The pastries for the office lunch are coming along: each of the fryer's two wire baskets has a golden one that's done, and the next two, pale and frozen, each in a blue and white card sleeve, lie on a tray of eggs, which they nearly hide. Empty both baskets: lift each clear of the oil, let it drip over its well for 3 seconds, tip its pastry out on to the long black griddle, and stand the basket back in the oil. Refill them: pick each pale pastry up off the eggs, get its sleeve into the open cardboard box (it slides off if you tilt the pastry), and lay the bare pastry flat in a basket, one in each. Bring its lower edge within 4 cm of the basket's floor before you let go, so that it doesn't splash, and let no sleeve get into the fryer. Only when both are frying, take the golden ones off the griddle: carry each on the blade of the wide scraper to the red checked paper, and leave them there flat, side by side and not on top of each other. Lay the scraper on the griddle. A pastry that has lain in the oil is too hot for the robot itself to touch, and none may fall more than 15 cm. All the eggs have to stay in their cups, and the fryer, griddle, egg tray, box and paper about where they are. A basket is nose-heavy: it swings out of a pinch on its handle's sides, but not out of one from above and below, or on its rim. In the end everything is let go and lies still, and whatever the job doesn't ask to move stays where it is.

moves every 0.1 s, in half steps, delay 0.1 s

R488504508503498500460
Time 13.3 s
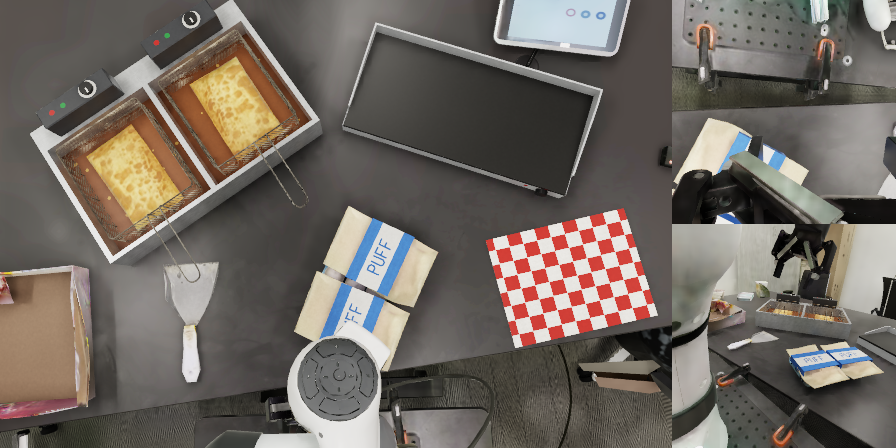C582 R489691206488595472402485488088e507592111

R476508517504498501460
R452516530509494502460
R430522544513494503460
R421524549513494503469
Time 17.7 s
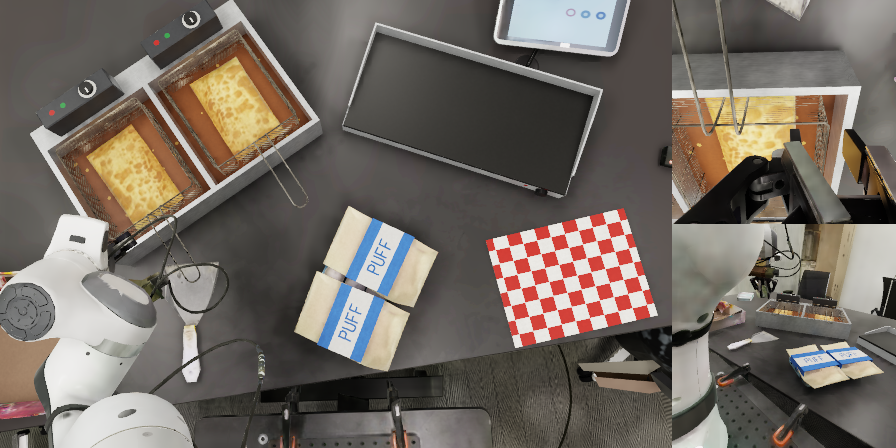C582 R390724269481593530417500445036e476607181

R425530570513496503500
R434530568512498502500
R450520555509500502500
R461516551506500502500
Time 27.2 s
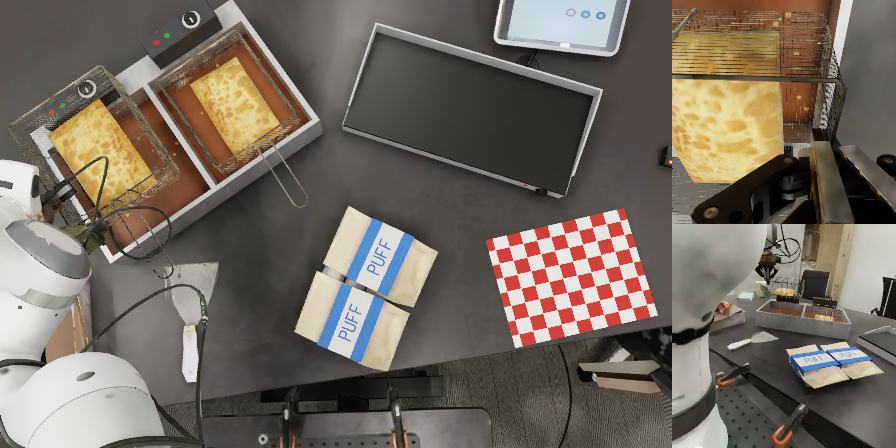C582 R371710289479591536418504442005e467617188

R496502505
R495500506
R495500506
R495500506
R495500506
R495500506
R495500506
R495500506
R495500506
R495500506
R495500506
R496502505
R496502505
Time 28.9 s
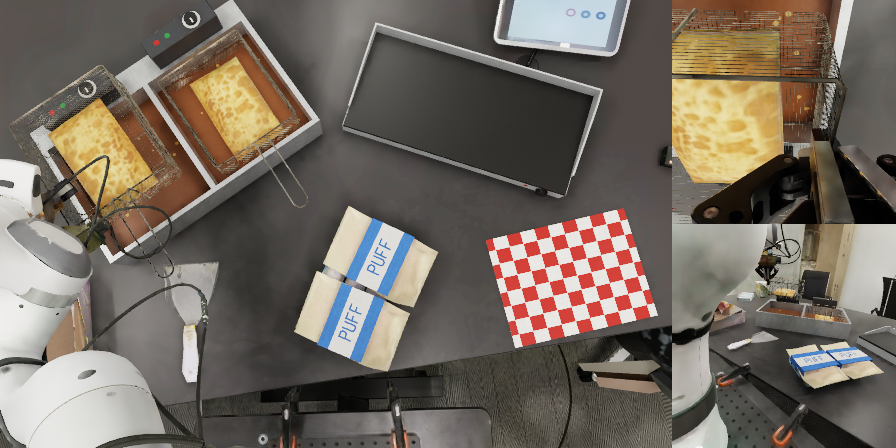C582 R371710290479591536418503443005e467618189

hold
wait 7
R514494501499502502496
R529490506498504506496
R555480512497508510496
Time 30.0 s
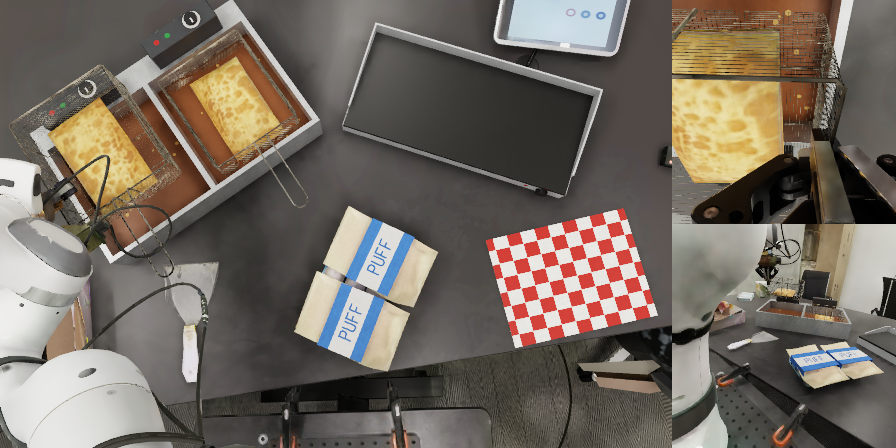C582 R371710290478591536418503443005e467618189

R581470515494512513496
R598466510494512513496
R607460502493512515496
R608458495493510515496
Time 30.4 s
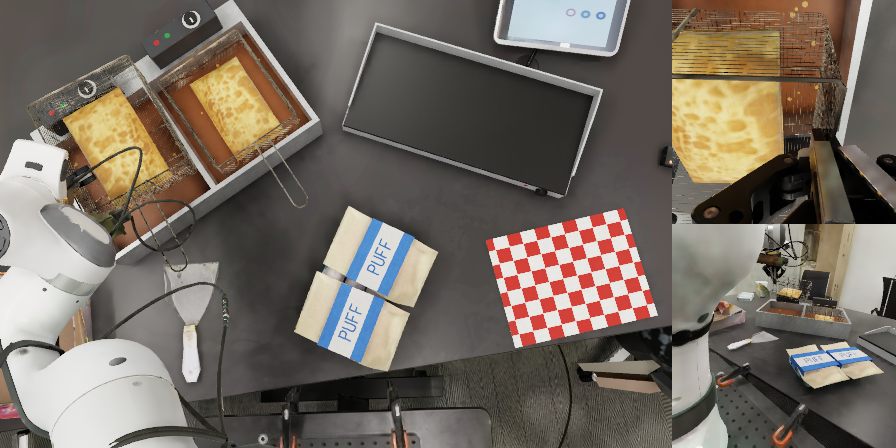C582 R380708297474590536414496449005e472616190

R607460489493510515496
R583468480494506511496
R583470480494508511496
R582468482494508511496
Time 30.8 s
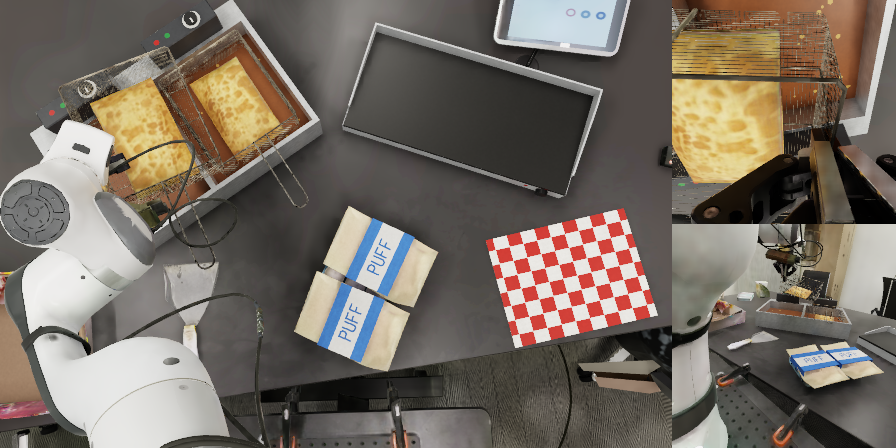C582 R392703300470588536411488455005e480611189

R590466485494510513496
R577470485494506511496
R581468486495508512496
R583468488495508512496
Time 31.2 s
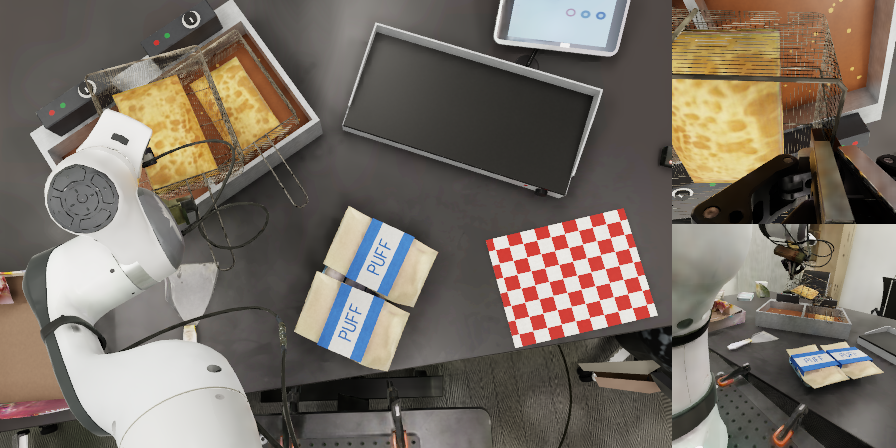C582 R404699303465587534410479462005e487607187

R589464490494510513496
R575470487497508510496
R578470487497508510496
R580468488495508512496
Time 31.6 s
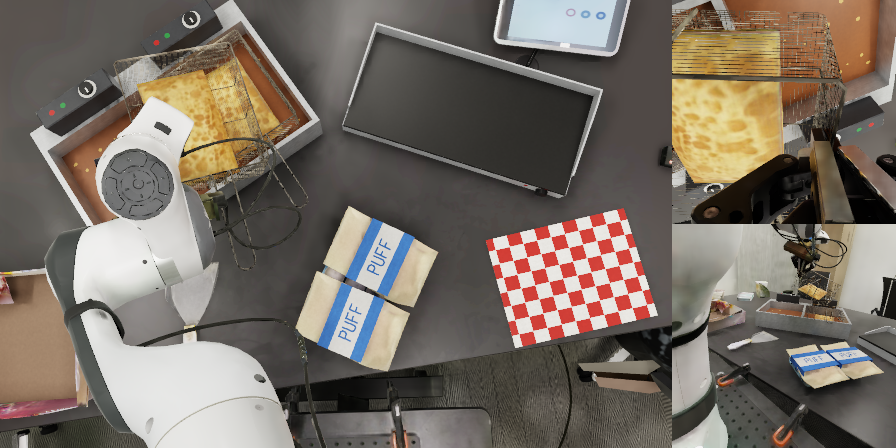C582 R416695306461585535410472468005e493604185

R586466490494510513496
R573470487495508509496
R577470485494508508496
R575470484492508509496
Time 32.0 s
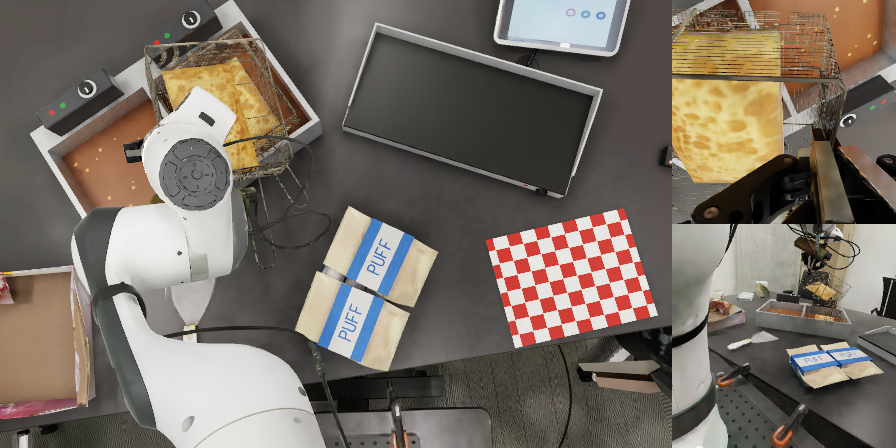C582 R427691309457583536410464474005e497602183

R581466483491508514496
R568472480492506509496
R574474483492506509496
R574474483493508512496
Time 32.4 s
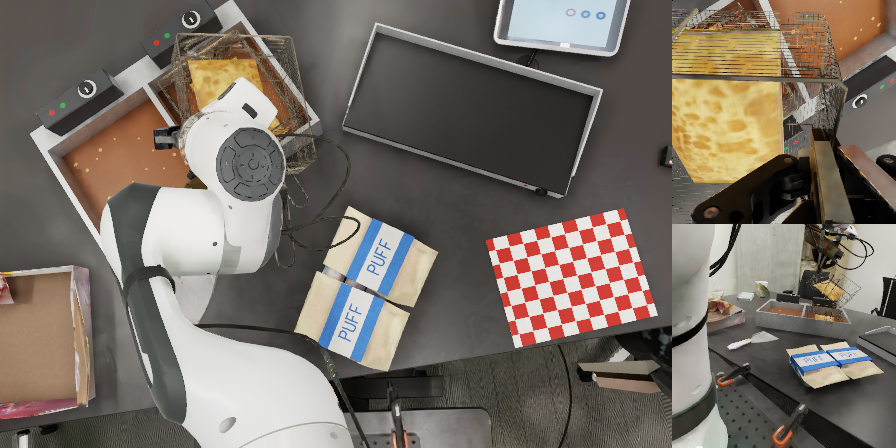C582 R438687312454581537411458481005e501601181

R580472485491508514496
R565478481494506511496
R569480482494506511496
R571482483494506513496
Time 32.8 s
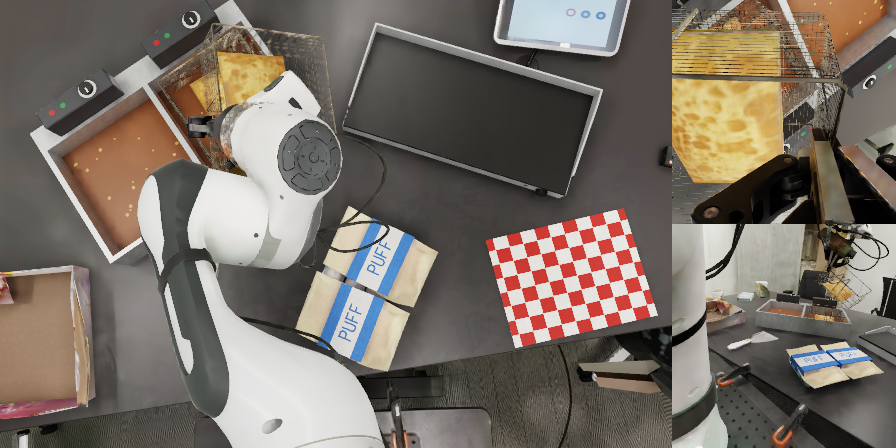C582 R450684314451578538413452487005e505600180

R580482485495508516496
R564486482495504512496
R566490482497504513496
R568492483499506514496
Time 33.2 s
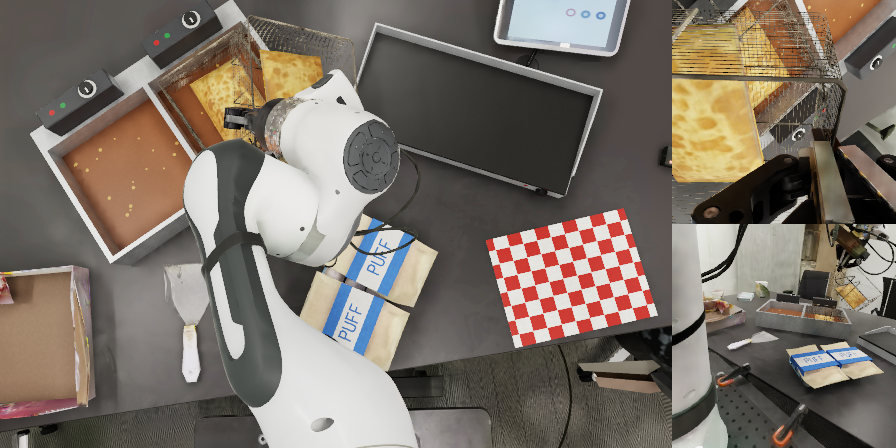C582 R462682316447575540417445493005e508599179

R575492484499506517496
R562494481497504513496
R566496482497504513496
R568498483499506514496
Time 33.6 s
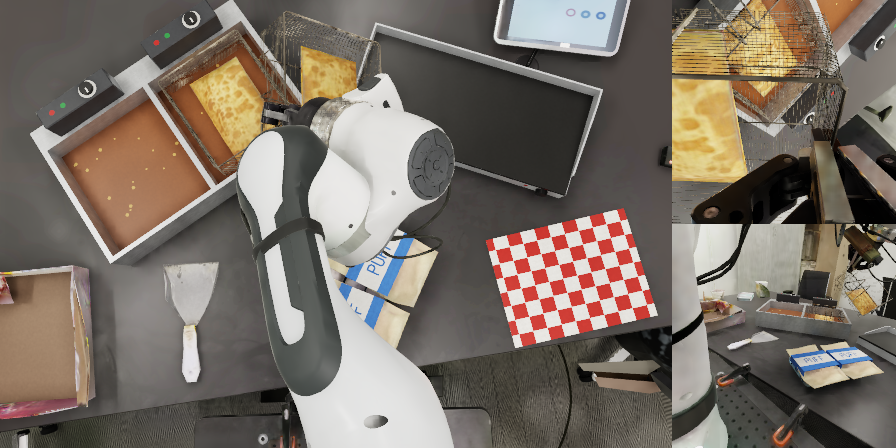C582 R474682318444571543421439497005e512599178

R575500487499506517496
R561502485499504514496
R566504489499504517496
R566506492500504518496
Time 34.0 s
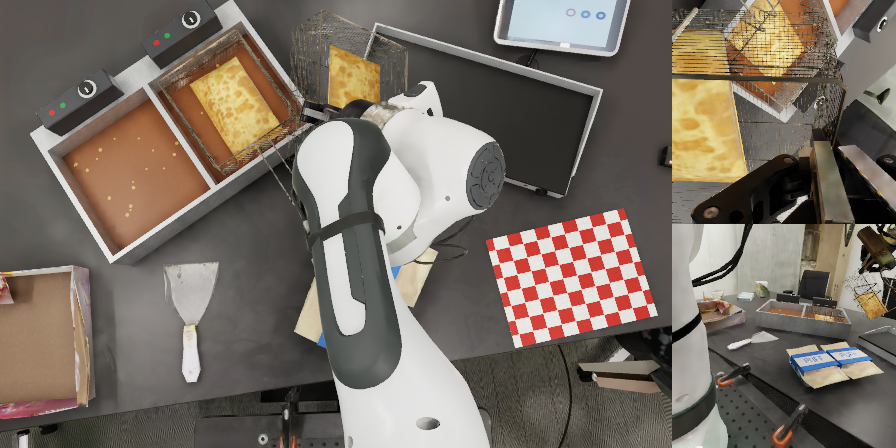C582 R486682318442567546425434500005e515600178

R573506496501506521496
R559506497499504517496
R564502501500504518496
R565498506502504520496
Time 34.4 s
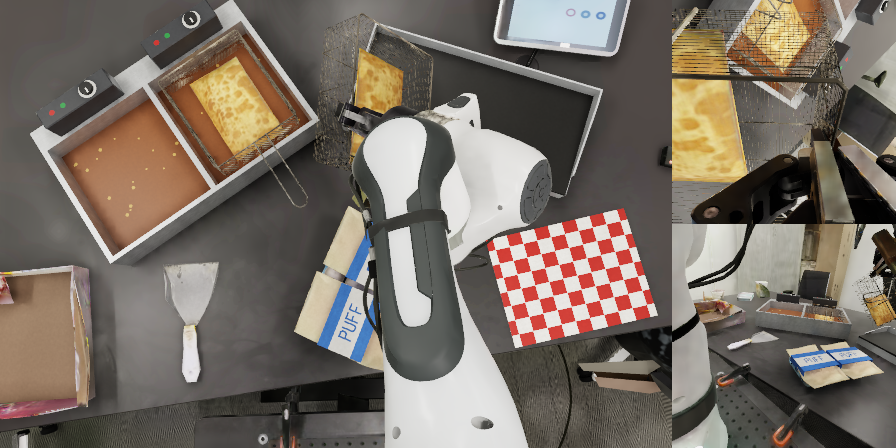C582 R498684318440563549430429504005e519600178

R572496510502506523496
R559494510502504520496
R564496511504504521496
R564496514504504521496
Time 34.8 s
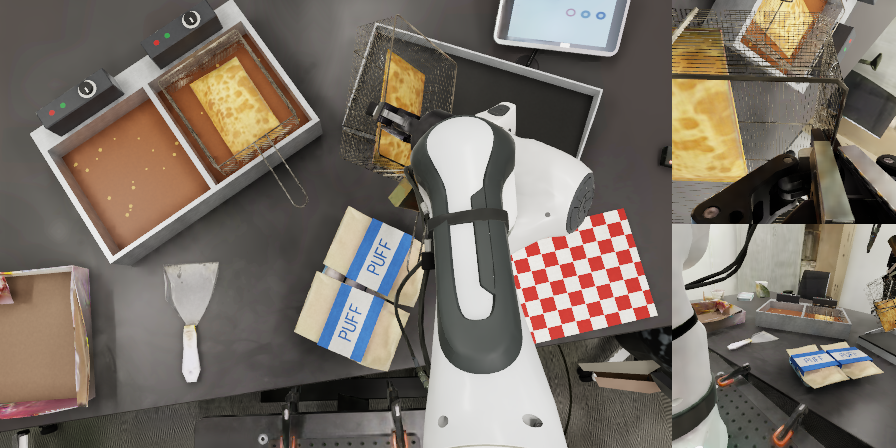C582 R510685319438558553435424507005e523602179

R573496516504506524496
R557494513504504521496
R564494514504504521496
R565494515504504524496
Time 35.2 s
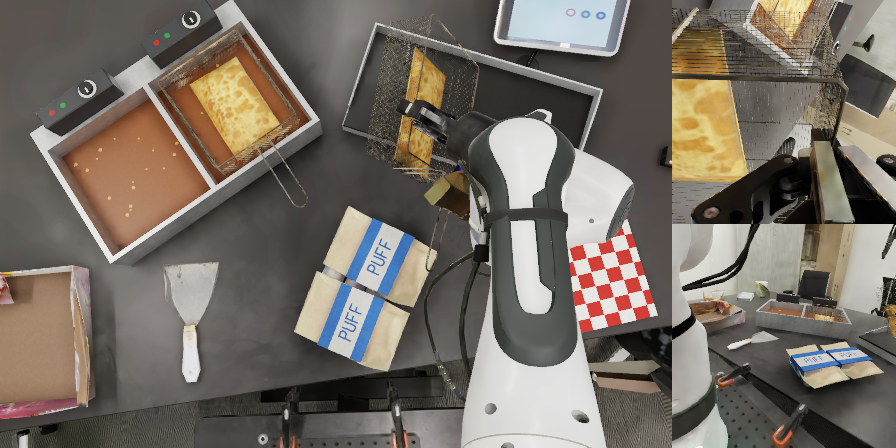C582 R520686321437554556441420510005e528605180

R574494517505506525496
R558492514505504522496
R558494514504504521496
R548492514505502519496
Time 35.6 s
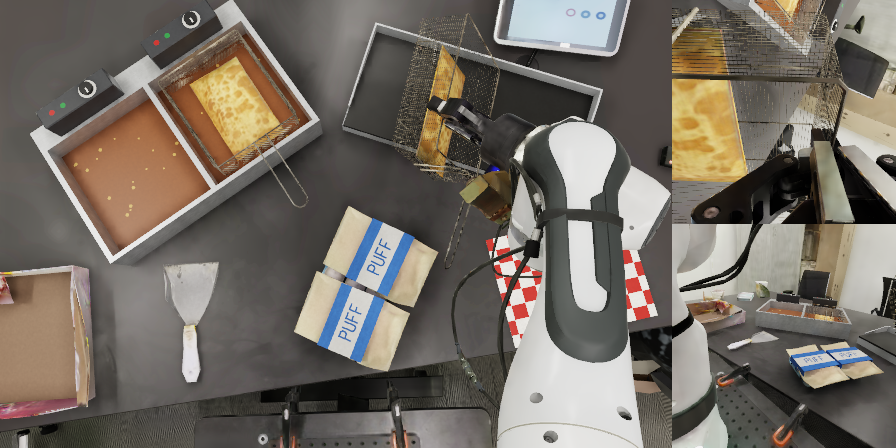C582 R533687322436548560448415512005e534609182

R544490513505502519496
R537488512503502518496
R531488510503502518496
R524488509503500515496
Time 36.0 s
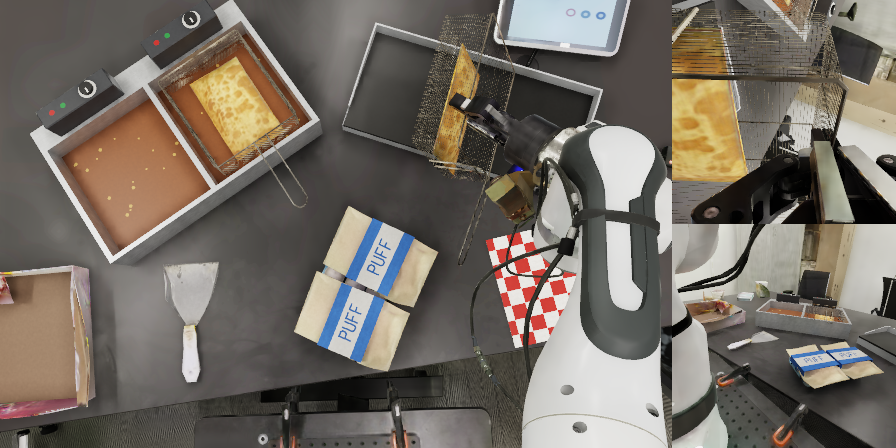C582 R542688324436544563453413512005e538612184

R515486507503500515496
R511486506501498514496
R509486505501498514496
R510486503501498514496
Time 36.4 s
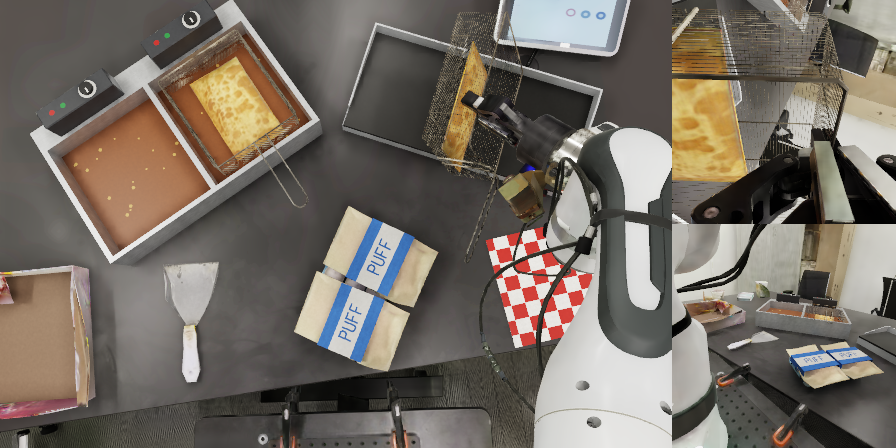C582 R546689325436541564455411512005e540614184

R510486503500500516496
R506486502500500516496
R499486502500498513496
R493484499500498513496
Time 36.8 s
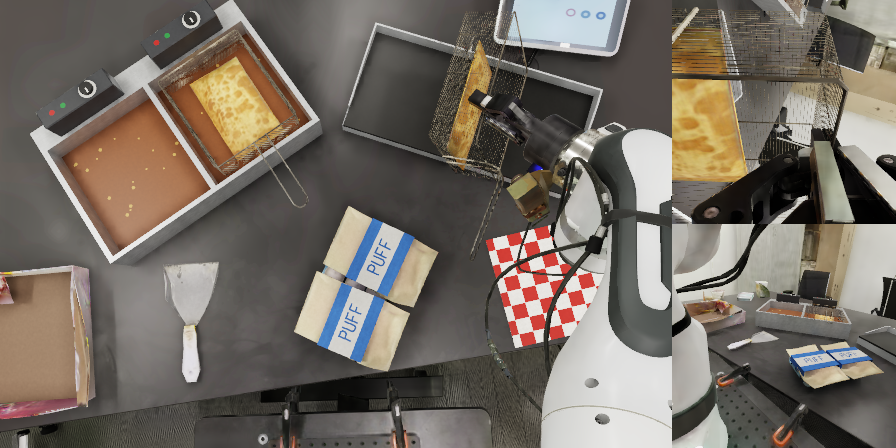C582 R549689325435540565457411512005e541615185

R490484500500498510496
R488484498500498510496
R488484498500498510496
R491486498500498510496
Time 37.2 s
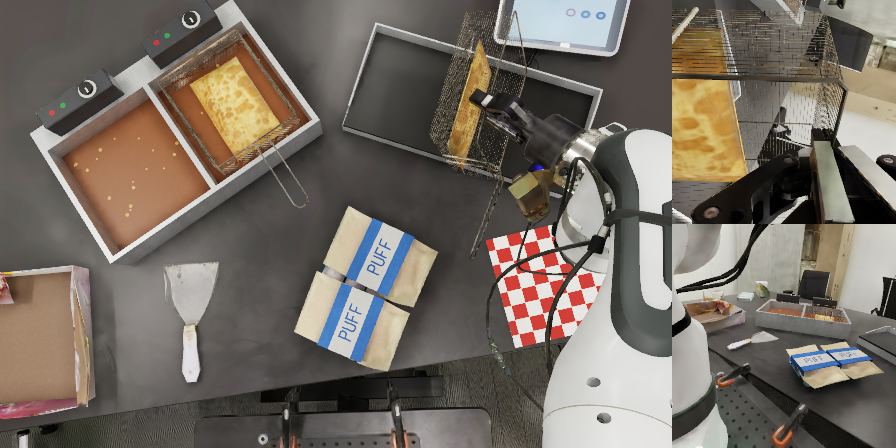C582 R549689326435539565458410512005e541616185

R496490499499498507496
R498494499
hold
hold
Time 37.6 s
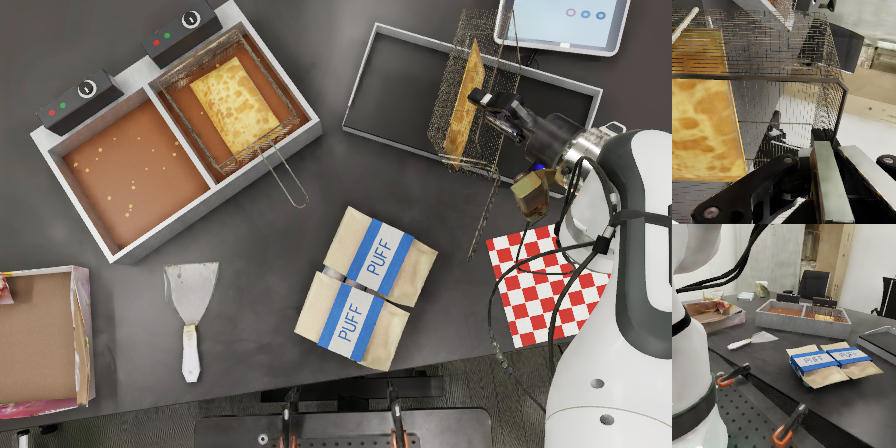C582 R548687325433537564461409512005e542616185

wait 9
R507506498500500503496
R513510497502500507496
R525520495506500518496
R536528494510500526496
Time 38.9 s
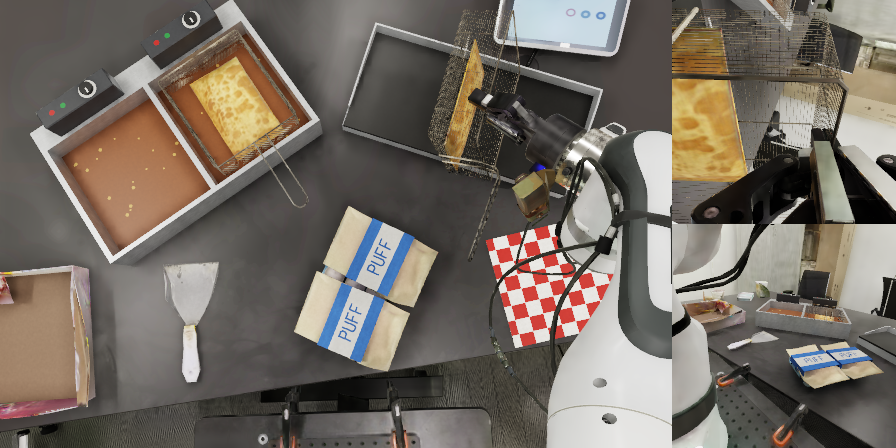C582 R548687325432536564463408512005e543617185

R546538491513500534496
R553544492516500537496
R553544495517500540496
R552540496517500540496
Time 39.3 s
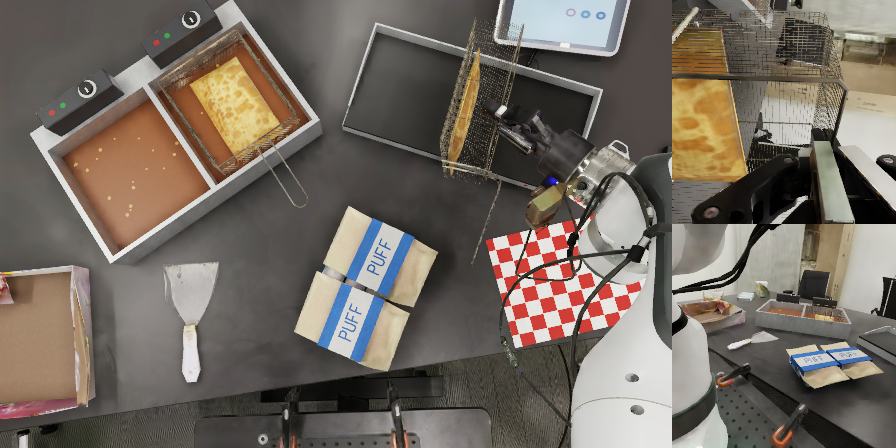C582 R555693323428522566479403509005e550624186

R550530499518498538496
R546524501518498538496
R544516500516498537496
R542514499515500538496
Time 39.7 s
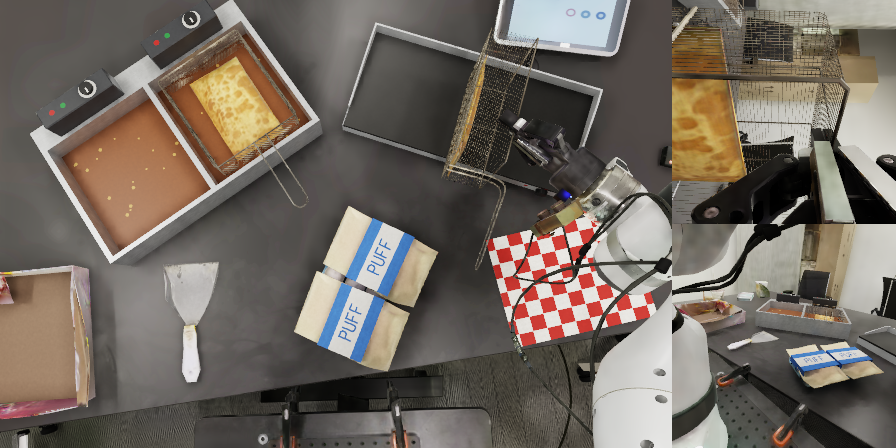C582 R563698321426503567498400503005e559636187

R541506497514500540496
R542500496514500540496
R541490495514498543496
R541482495514498543496
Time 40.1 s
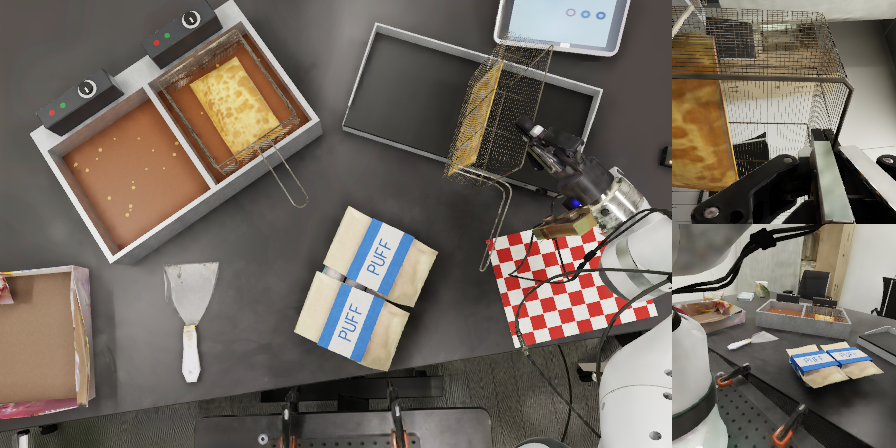C582 R570699319427486567515401495005e564647187

R527478499511498540496
R513478503509498536496
R483480512505496525496
R462482518503496518496
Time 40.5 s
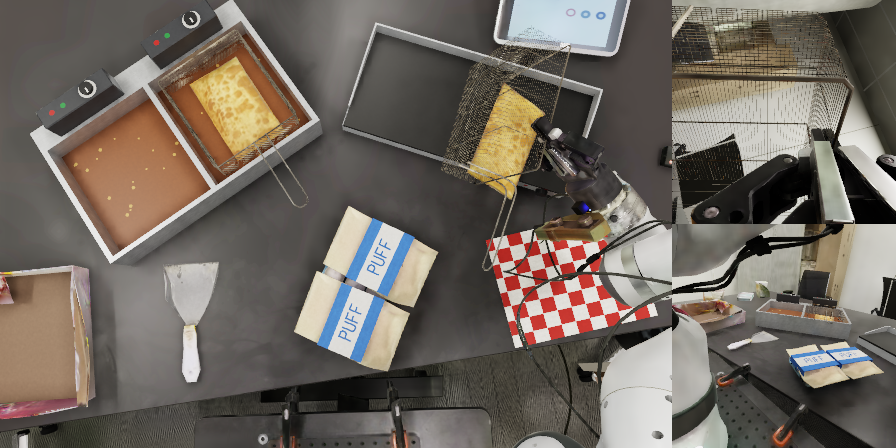C582 R575696318432469566532406489005e567656186

R454486519501496511496
R452488518498496509496
R452496515496496505496
R451504512495498503496
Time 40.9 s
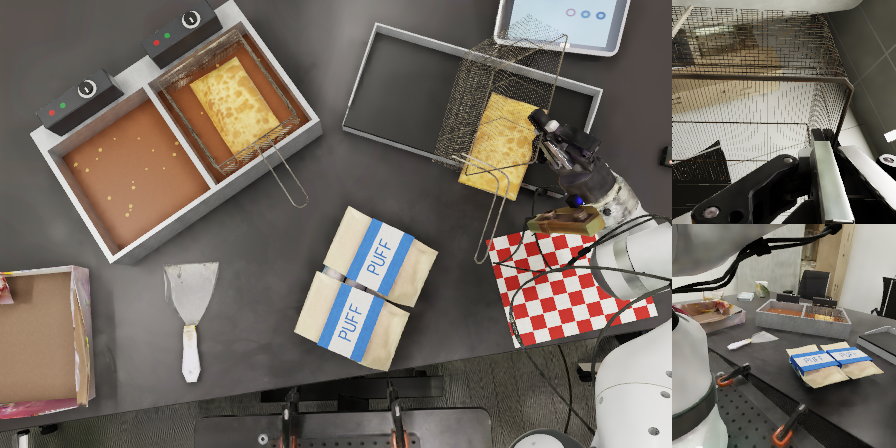C582 R572692320433463564537408486005e567657186

R454506509493498505496
R454508509493498502496
R460510508493498502496
R460510508493500499496
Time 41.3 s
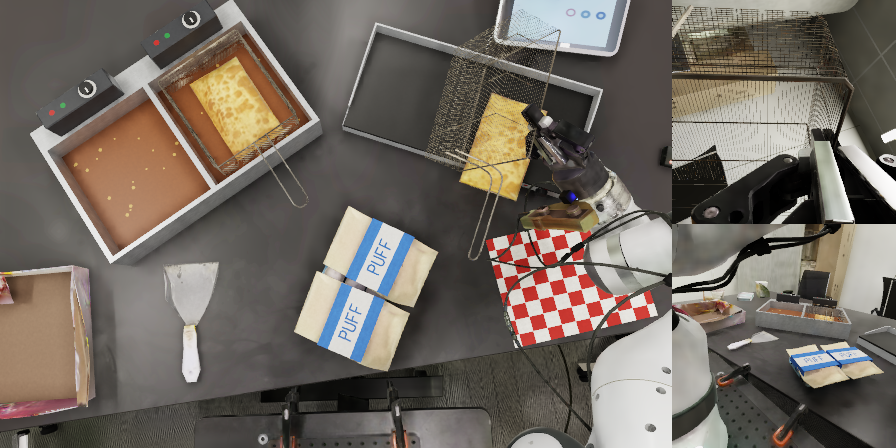C582 R570691321433461563539409485005e567657187

R458508507493500499496
R458510507493500499496
R462512505491500498496
R465512505491500498496
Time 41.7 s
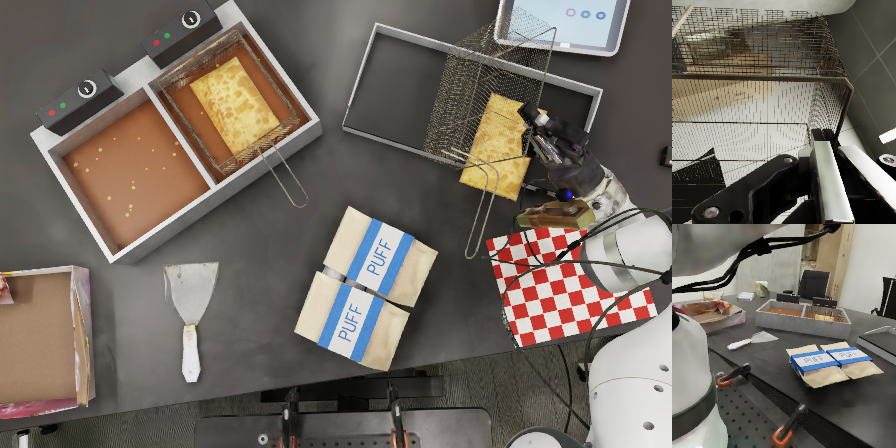C582 R568690322433460563540410485005e566657187

R468512505491502498496
R471512504493502496496
R471514504493502496496
R470514502493500496496
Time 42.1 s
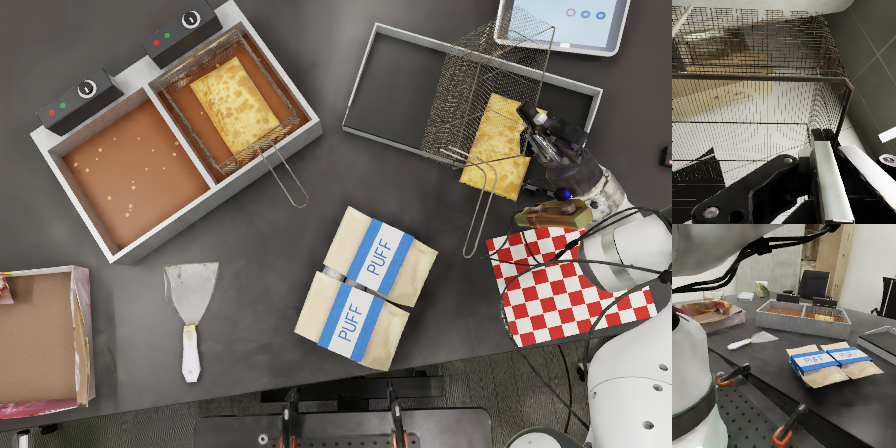C582 R567690322434460563540410485005e566656188

R474514500491498498496
R480516496493498499496
R490514497
R497510497
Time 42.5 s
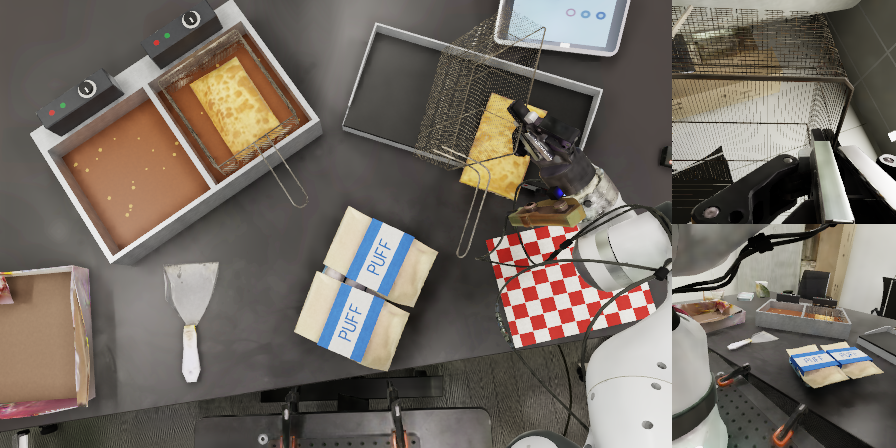C582 R564691323433463564539409488005e565653188

R501504498
hold
hold
hold
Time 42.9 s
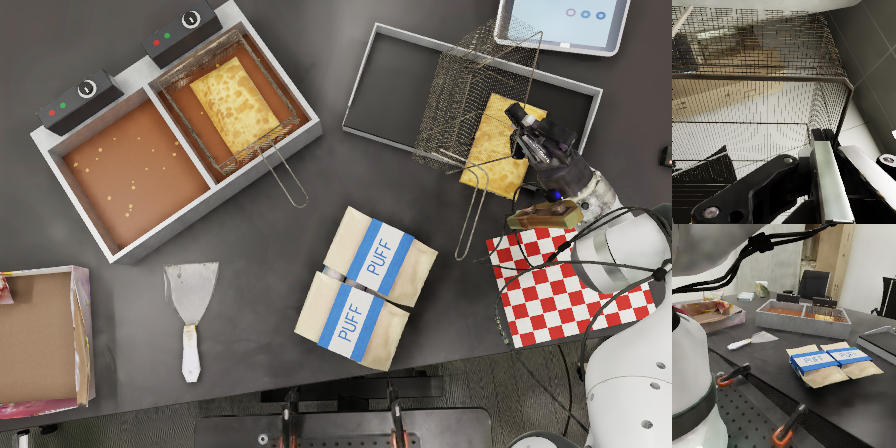C582 R564692322433464565539409489005e565652188

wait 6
R486492499504498495496
R473488496503498490496
R444482490505494481496
R420478484503492474496
R405478477503490468496
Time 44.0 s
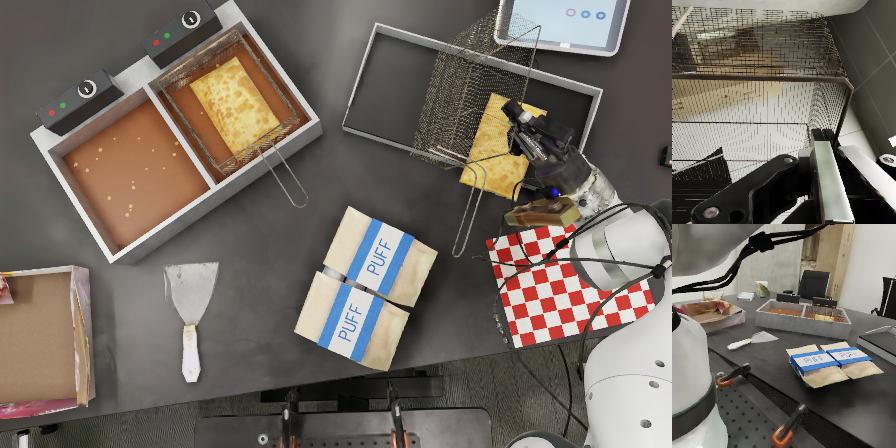C582 R561690323431464563536408486005e564650188

R396478472501490464496
R395482471499490463496
R394484468498492462496
R417494468497494469496
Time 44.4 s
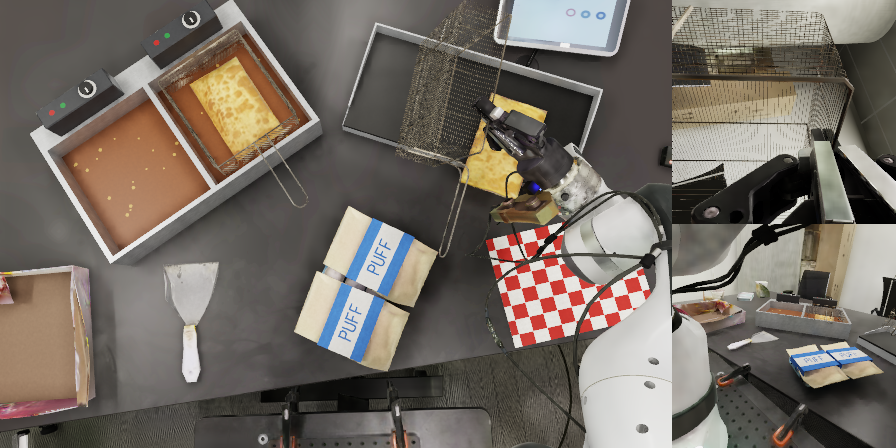C582 R547684322424471558524404484005e560641188

R417494468498494467496
R417494466499494466496
R409492466499492463496
R423496471498494467496
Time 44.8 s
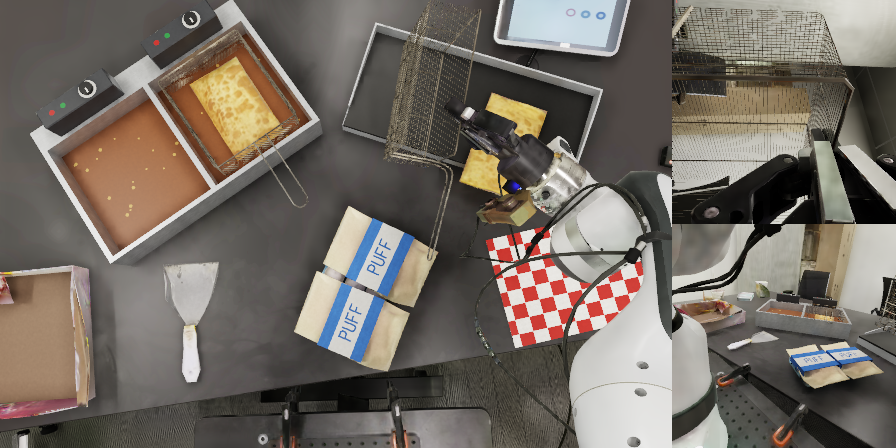C582 R536680320419481555512402483005e555630187

R419494470499494466496
R416492467501494464496
R410490465500492462496
R427494469500494469496
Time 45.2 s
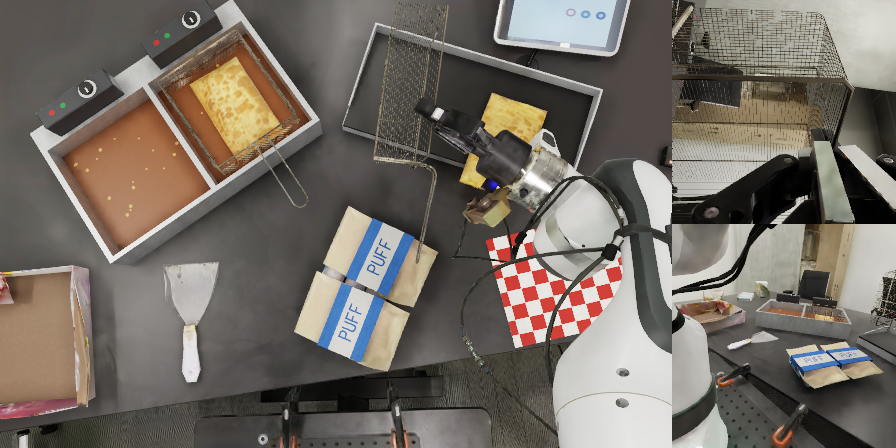C582 R524677318415490552500402482005e549622185

R424494469499494466496
R423492468501494464496
R414492466503492461496
R430496471502494466496
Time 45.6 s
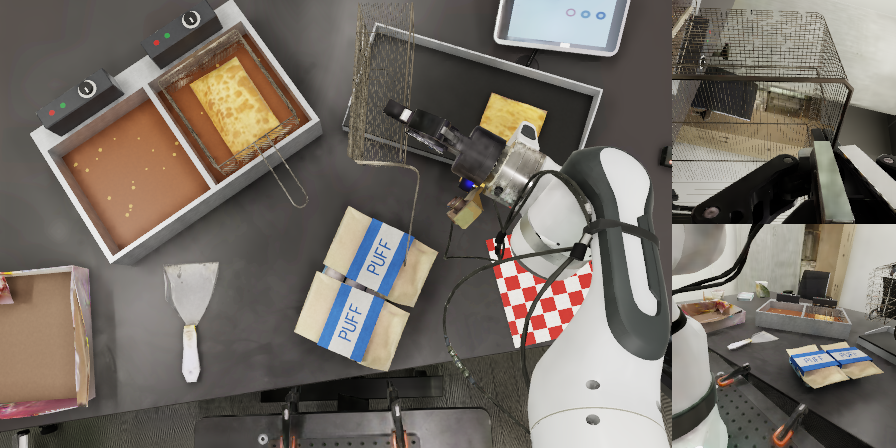C582 R512673316413501549488403480005e542614182

R426496470502494466496
R424500469502494463496
R417500468503494461496
R436504471503494468496
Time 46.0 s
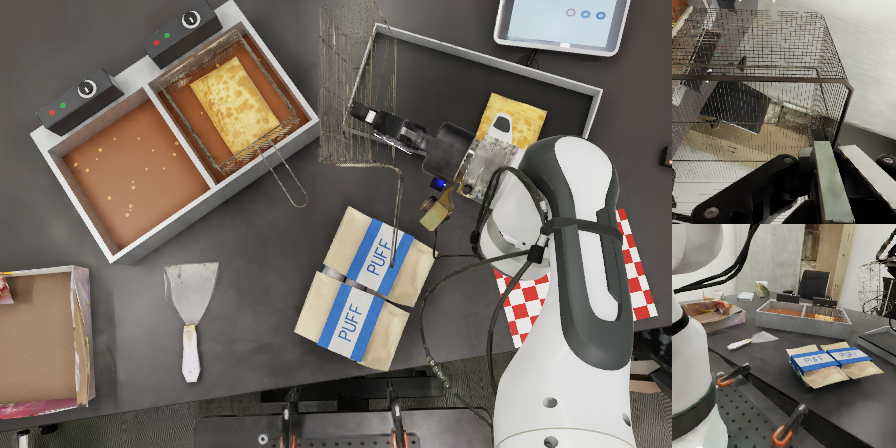C582 R500670314412511546476406478005e534607180

R433506471502494466496
R430510471504494464496
R423514471505494463496
R439514476505494468496
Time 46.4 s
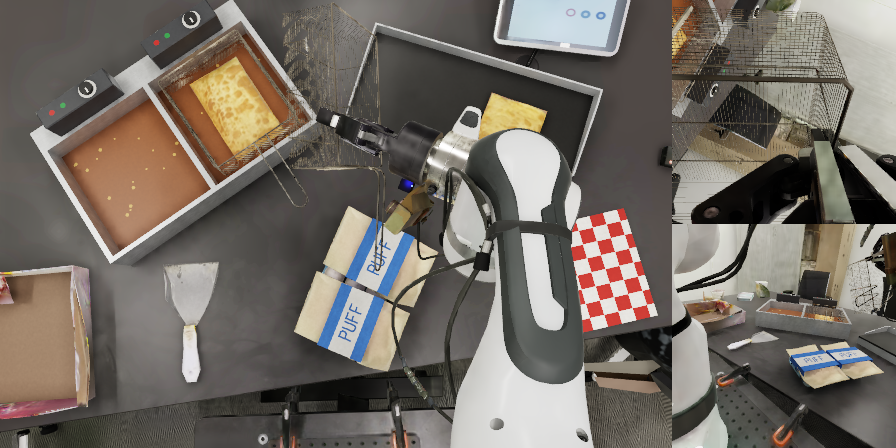C582 R488669311413521544465410475005e527602177

R436518474504494467496
R435522475505494465496
R428526475506494464496
R442522479505494468496
